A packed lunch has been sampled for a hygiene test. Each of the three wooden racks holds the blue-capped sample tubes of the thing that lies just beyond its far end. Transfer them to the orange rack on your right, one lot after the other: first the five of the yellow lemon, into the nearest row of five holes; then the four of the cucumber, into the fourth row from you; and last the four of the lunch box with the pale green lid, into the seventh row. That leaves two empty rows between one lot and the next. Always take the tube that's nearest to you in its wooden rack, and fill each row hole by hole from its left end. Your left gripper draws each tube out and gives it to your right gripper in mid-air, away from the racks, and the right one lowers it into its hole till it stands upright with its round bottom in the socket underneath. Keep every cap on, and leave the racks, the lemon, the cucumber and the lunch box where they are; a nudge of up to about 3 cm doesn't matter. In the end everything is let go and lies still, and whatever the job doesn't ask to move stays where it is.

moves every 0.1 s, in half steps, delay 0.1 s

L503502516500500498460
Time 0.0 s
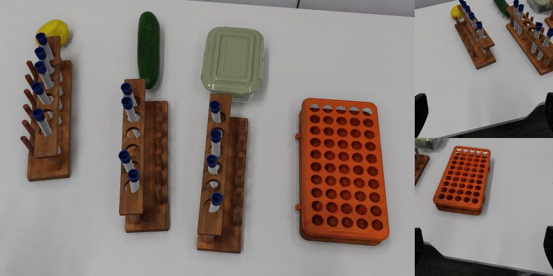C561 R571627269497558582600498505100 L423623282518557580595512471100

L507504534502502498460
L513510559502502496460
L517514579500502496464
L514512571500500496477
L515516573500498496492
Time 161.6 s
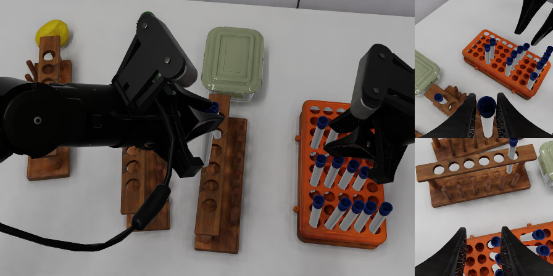C561 R539632326442580517530502595024 L502618325568563536547499412014

R448472434496488500500 L493478442498534500490
R446472433496486500500 L495478442500536498490
R448476434496488500500 L495480446500534498490
R446476435496488500500 L495480444500536496490
R444478433498488500500 L493482442499536494490
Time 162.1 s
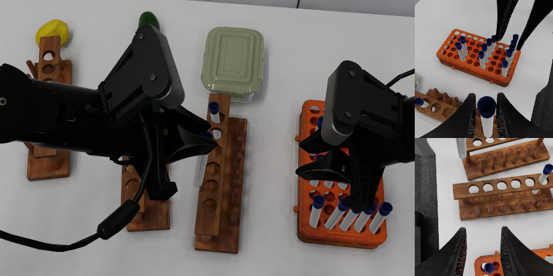C561 R527625315440579512522502598024 L501615316574564520526500404014

R448480436498488500500 L495482444499536494490
R449482442498490498500 L495484444499534492490
R451486452498492498500 L495488446497530492490
R456488460498492498500 L494488450497526492490
R463488467500494500500 L494490456497524492490
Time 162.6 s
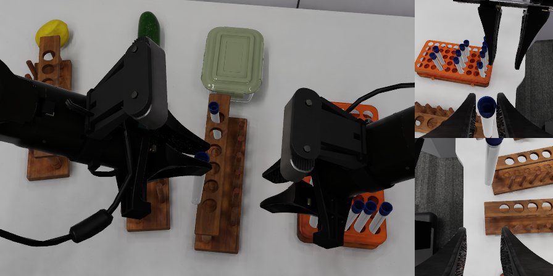C561 R516621303439579505513504599024 L500612308579561506506501400014

R472488478 L495492464497518494490
R475488490 L495492466495516494490
R478490498504500500500 L495492468495514494490
R478490502 L495492470495514494490
R478492504 L497494472495512494490
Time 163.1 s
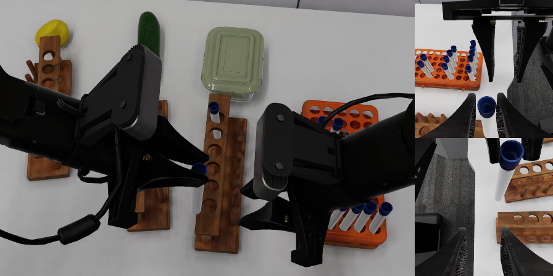C561 R510620299439579502510505599024 L500611305581559498497501400014

R480496504 L498494474495510494490
R482500506 L498494474495510494490
R481500508 L495494472495510494490
R487500507 L496494474496510496490
R491500507 L496494478496508496490
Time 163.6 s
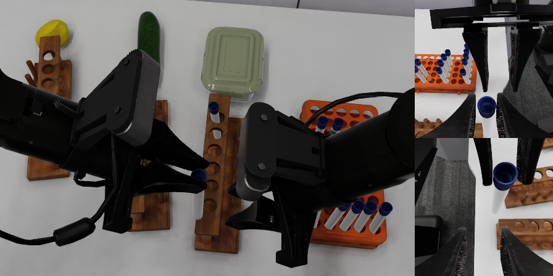C561 R507619299439579502510505599024 L500611303582557495493501400014

R495500507 L496494480496506496490
R497500506 L498494482496504496490
R497500506 L498494482496504498490
R497500506 L496494482496504498490
R496500504 L499496486
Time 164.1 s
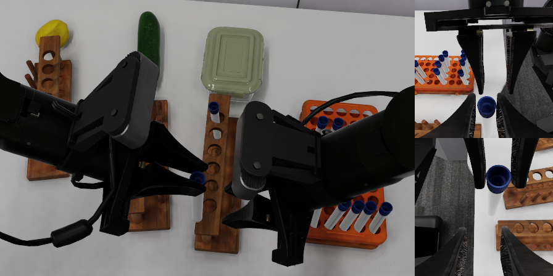C561 R506619299439579503510505599024 L500611302582556494492501400014

L499498490
L500500496
hold
hold
hold
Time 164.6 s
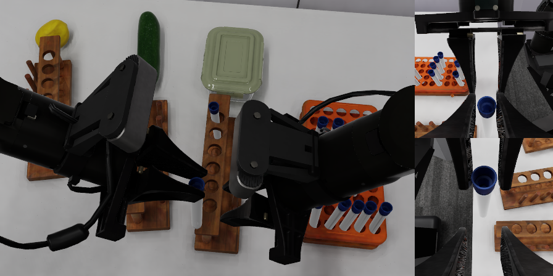C561 R506619300439579504511504599024 L499611300583556492490500400014

hold
R492498501
R482494502498502500500
R472494503
R468496503
R470500503
R472500505
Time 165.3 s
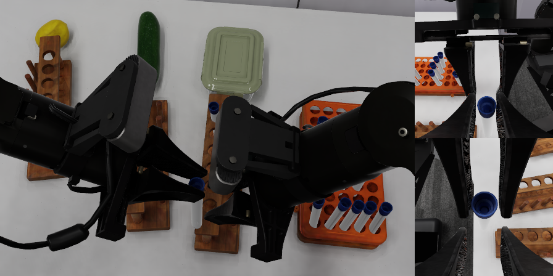C561 R501619300439580503511505599024 L499611300583556492490500400014

R480500504
R486500503
R494500501500500500482
R498500500500500500482
R500498500500500500493
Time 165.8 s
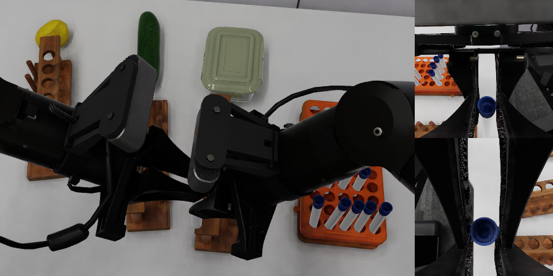C561 R498619300440580503512505599013 L499611300583556492490500400014

R500498500500500500495
R500500500500500500495
R500498500500500500495
L500498500500500500516
L498498500500500500516
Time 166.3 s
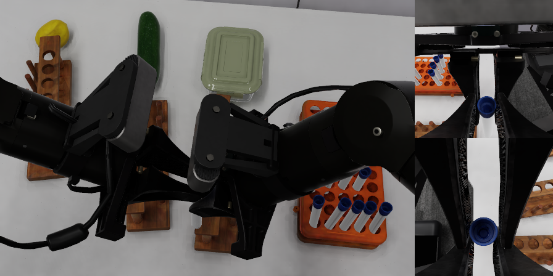C561 R498619301440580503512505599012 L499611300583556492490500400016

L498498500500500500511
R504502498
R524502502 L490502505500492504500
R545502506 L483506510501484506500
R568502516500506500490 L480516522501476510500
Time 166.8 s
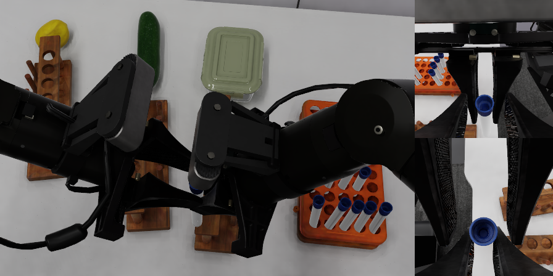C561 R499619301440580504512504599012 L499610300583556493492499400029

R580500521498510500490 L481528532501470512500
R581500525498510500490 L483532538501468514500
R577502527498510500490 L486532541501468514500
R573504532498510500490 L490530541501470512500
R573504536498510500490 L492532541501470512500
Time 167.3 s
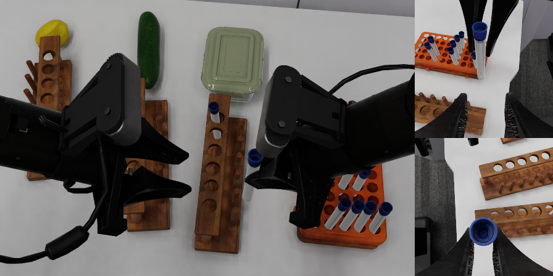C561 R515619310441580510521503598012 L495615306578562507511498401029

R554502523498506500490 L495524533503476508500
R551504528500508500490 L497526532503476508500
R554506537502512500490 L497530536501474508500
R563506549504514502490 L498534542501470508500
R548504538502510502490 L499532536501476506500
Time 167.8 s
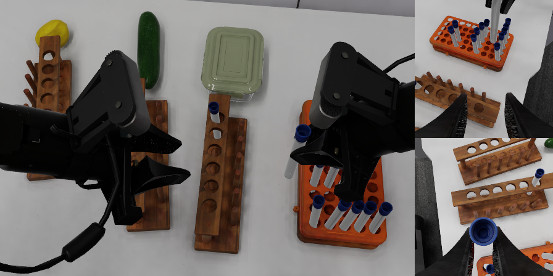C561 R528620318443581516530502595012 L493619312572566520528499404029

R546506540502510502490 L499534538501476506500
R550508546502510500490 L500538540501474506500
R559510555502512500490 L500542546500470504500
R546508540502510500490 L501534538502476504500
R546512540500508500490 L504534540504476502500
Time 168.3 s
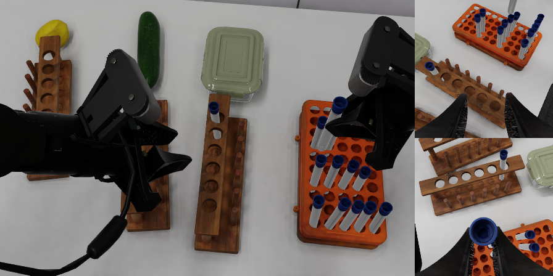C561 R539622328446581523539500592012 L492626319565569532545498411029

R549516548500508500490 L504538546504474502500
R557522557498510500490 L505542552504470500500
R544518542498508500490 L504534542504478500500
R542524538498506502490 L506536548508478497500
R542532542496502502490 L511542555510478495500
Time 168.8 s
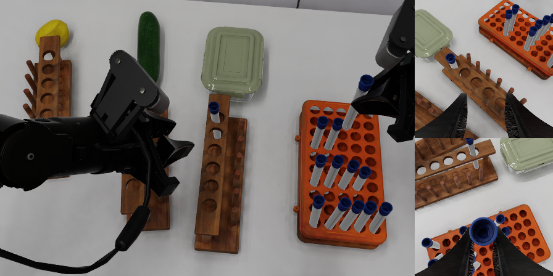C561 R549626337449582526546501589012 L492633327559569543560498420029

R549542550496502502490 L512550565511474493500
R535532537 L510540549511480493500
R518546520 L515538551513486491500
R505554510 L519538553515490491500
R501560506 L521538554515492489500
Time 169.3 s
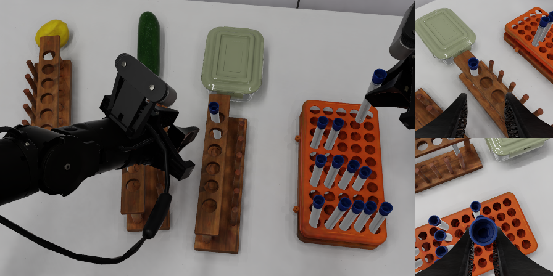C561 R556635345449582525547503588012 L492642337553564555572499431029

R502560504 L520532546513496489500
R502546502 L517522537511498491500
R502536500 L517516531509500493500
R500532498 L518510526510502495500
R500528496 L520506524510502495500
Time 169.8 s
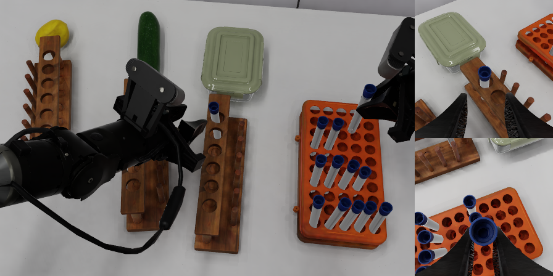C561 R556644346449582525547502588012 L495649344554560560575499433029

R500526496 L520500524510502495500
R500524496 L520500522508502495500
R500518496 L516498519508502495500
R498518496 L516498517506502495500
R497520494 L518498516506502497500
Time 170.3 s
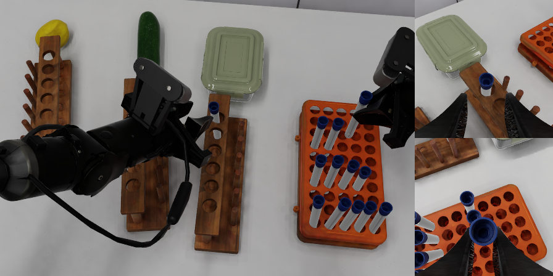C561 R556648346449582525547502588012 L497651347554558561575500433029

R497520494 L518498516506502497500
R497514494 L513498513506502497500
R497508494 L511498509506502497500
R497506494 L509496509506502497500
R497506494 L509494509506502497500
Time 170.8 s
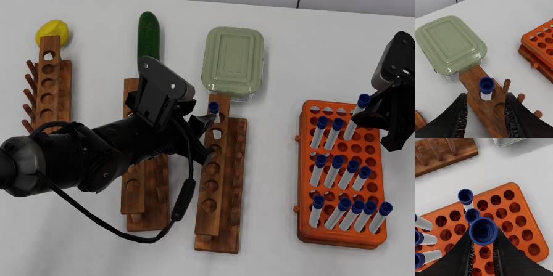C561 R556650347449582525547502588012 L498652348555558561575500433029

R497506492 L509492507506502497500
R499504494 L509492507506502497500
L507494505506502497500
L506496503
L504498502
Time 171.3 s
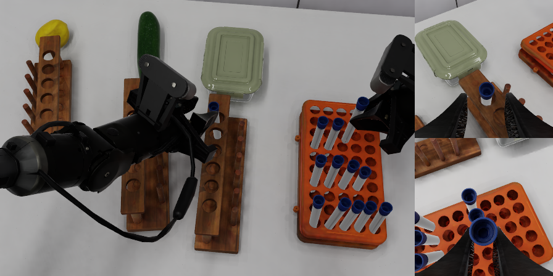C561 R556651346448582525547503588012 L499651349555556562574500433029

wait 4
R500504498 L502504502
R500510498 L507508505
R500518498 L509512509
R500522500 L511514513
R500530500 L513512515
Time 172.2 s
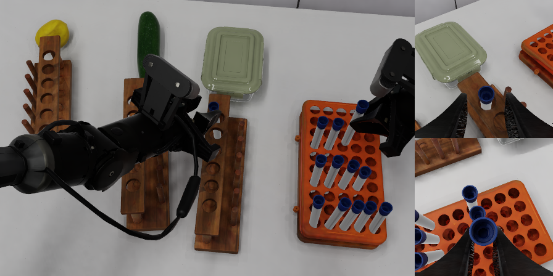C561 R556652345448582525547503588012 L500652350556555562574500433029

R500536502 L513512515
R500542502 L511508511
R500546500 L507508507
R500544500 L504504504500500498493
R500538500 L502502502498500498493
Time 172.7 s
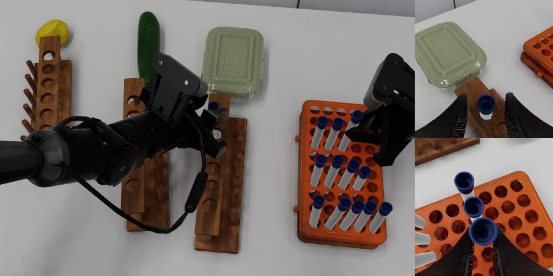C561 R556660345448582526547503588012 L502654352556555562574500433028

R500528502500500500507 L502500502498500498482
R500520502 L500500502498498498485
R498510500498500500514 L498502500498498500493
R498506500500500500508 L496502500498498500494
L496502500498498500494
